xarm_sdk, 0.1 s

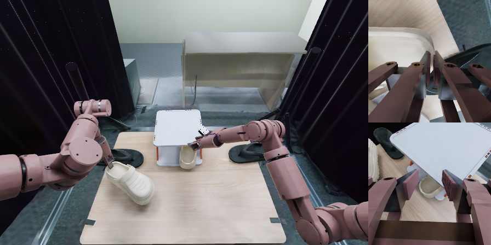R 564 -40 210, 52 46 -72, 70 -72 4, 39. L 521 347 96, 0 -1 -100, 54 84 -1, 4. Base. Camera 58 3 789, 74 0 -68, 0 -100 0
right.set_servo_cartesian([563.8, -40.0, 209.9, 176.7, -43.6, 46.5])
right.set_gripper_position(411)
left.set_servo_cartesian([521.4, 347.0, 95.5, -179.5, 0.1, 147.4])
left.set_gripper_position(40)
base.move(0.0, 0.0, 0.0)

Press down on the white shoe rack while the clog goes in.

right.set_servo_cartesian([571.6, -38.1, 217.5, 179.9, -44.6, 42.5])
right.set_gripper_position(420)
left.set_servo_cartesian([520.0, 348.1, 104.2, -179.5, -0.1, 147.5])
left.set_gripper_position(0)
